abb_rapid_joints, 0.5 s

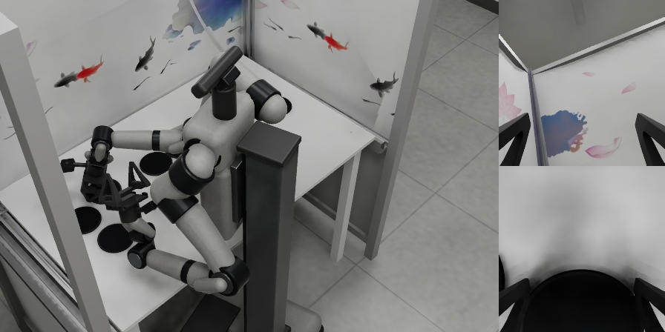R joints -9 -8 -28 -82 -2 76 -3, 532 31 13, 27 16 -95, 51 -86 0, 89. L joints 54 28 11 -139 0 -77 -6, 255 164 359, 37 -35 86, -9 -94 -34, 90. Torso joints 640. Base. Camera -587 1012 1573, 33 -61 -72, -88 -48 0
T_ROB_R: MoveAbsJ [-9.4,-8.2,-27.8,-81.7,-1.6,75.7,-2.5], vmax, fine, tool0;
T_ROB_R: g_MoveTo 89.1;
T_ROB_L: MoveAbsJ [54.5,27.9,11.5,-139.5,0.0,-77.1,-5.9], vmax, fine, tool0;
T_ROB_L: g_MoveTo 89.6;
Set_torso [640.0];
Set_base [0.0,0.0,0.0];

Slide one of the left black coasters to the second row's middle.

T_ROB_R: MoveAbsJ [0.0,-0.6,-29.1,-99.0,0.2,77.3,1.2], vmax, fine, tool0;
T_ROB_L: g_MoveTo 89.2;
Set_base [0.1,0.0,0.0];
